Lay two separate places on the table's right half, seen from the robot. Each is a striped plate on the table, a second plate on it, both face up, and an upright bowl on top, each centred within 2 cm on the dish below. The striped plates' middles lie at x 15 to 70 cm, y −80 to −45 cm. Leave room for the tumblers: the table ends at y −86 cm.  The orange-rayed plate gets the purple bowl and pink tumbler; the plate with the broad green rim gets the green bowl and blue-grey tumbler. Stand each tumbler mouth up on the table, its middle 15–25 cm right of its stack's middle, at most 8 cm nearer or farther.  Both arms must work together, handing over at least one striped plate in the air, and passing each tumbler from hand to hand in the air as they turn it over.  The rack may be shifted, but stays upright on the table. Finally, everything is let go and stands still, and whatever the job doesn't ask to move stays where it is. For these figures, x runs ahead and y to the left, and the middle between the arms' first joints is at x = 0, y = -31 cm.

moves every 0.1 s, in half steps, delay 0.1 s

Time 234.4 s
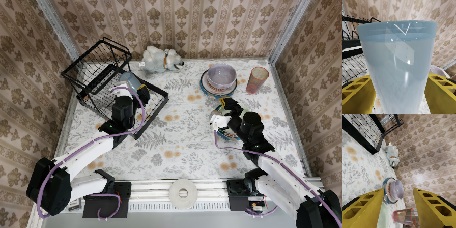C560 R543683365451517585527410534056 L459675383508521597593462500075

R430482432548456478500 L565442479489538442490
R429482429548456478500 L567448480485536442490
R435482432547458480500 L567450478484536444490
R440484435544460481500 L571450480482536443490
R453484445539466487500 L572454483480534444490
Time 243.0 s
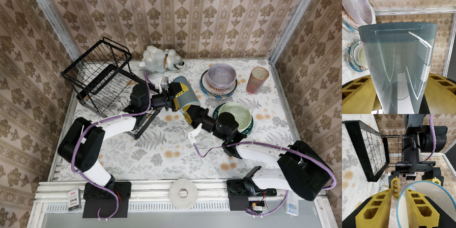C560 R508680359419502559499400502018 L513672372597500526500400501075

R496514514497504492488 L498506499
R494516513497504492488 L499508497
R494516513497504492488 L499508497
R494516513497504492490 L499508497
R494516513497504492490 L498508499
R494516513497504492490 L499508497
R497516512497502492490 L499508497
R498516510497502492490 L502508496
R499516506496502494490 L503508493
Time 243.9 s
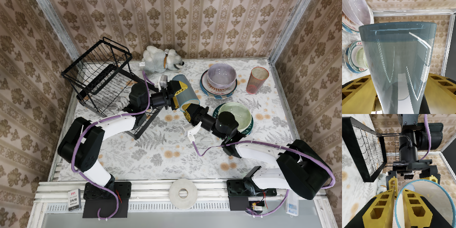C560 R508679360420500560501400501013 L512671373596499527498400500076

R499516506496502494490 L503510493
R499516506496502494490 L503510493
R499516506496502494490 L503510493
R501516507496502494490 L503508493
R501516507496502494490 L505510494
R502516505496502494490 L505510494
R500516504496502494490 L506508492
R500516504496502494490 L506510492
R502516505496502494490 L505510494
R502516505496502494490 L505510494
R500516504496502494490 L505510494
R500516504496502494490 L506510492500500504522
R502516505496502494490 L506510492500500504522
R502514505496502494490 L503508493498500504518
R503498504499502502490 L498506499
